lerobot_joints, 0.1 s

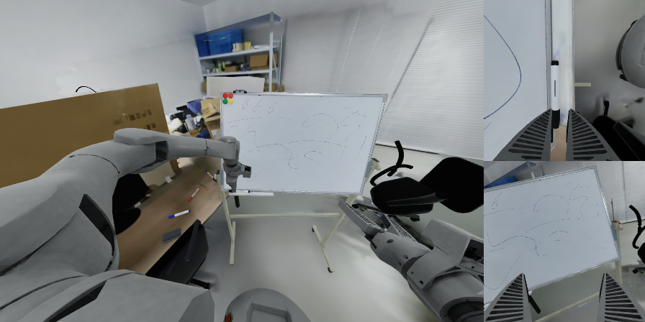R joints -139 -36 19 -166 46 4 -29, 364 -245 278, 94 3 -34, -8 -95 -30, 119. L joints -34 42 106 -92 -17 56 -47, 611 238 55, 21 10 -97, -97 -10 -22, 24. Base. Head 12 36. Camera 49 37 674, 79 20 -58, 19 -98 -8
{"right_j1.pos": -139.0, "right_j2.pos": -36.4, "right_j3.pos": 19.2, "right_j4.pos": -166.3, "right_j5.pos": 45.9, "right_j6.pos": 4.2, "right_j7.pos": -29.4, "right_grip.pos": 99, "left_j1.pos": -33.8, "left_j2.pos": 41.8, "left_j3.pos": 106.2, "left_j4.pos": -92.4, "left_j5.pos": -17.5, "left_j6.pos": 56.3, "left_j7.pos": -47.3, "left_grip.pos": 20, "forward.pos": 0.0, "left.pos": 0.0, "turn_left.pos": 0.0, "pan.pos": 11.7, "tilt.pos": 35.9}

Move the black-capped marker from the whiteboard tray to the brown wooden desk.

{"right_j1.pos": -139.0, "right_j2.pos": -36.4, "right_j3.pos": 19.2, "right_j4.pos": -166.3, "right_j5.pos": 45.9, "right_j6.pos": 4.2, "right_j7.pos": -29.4, "right_grip.pos": 99, "left_j1.pos": -33.4, "left_j2.pos": 41.1, "left_j3.pos": 105.4, "left_j4.pos": -92.1, "left_j5.pos": -17.5, "left_j6.pos": 56.9, "left_j7.pos": -47.0, "left_grip.pos": 19, "forward.pos": -0.1, "left.pos": 0.1, "turn_left.pos": 0.0, "pan.pos": 11.7, "tilt.pos": 35.9}
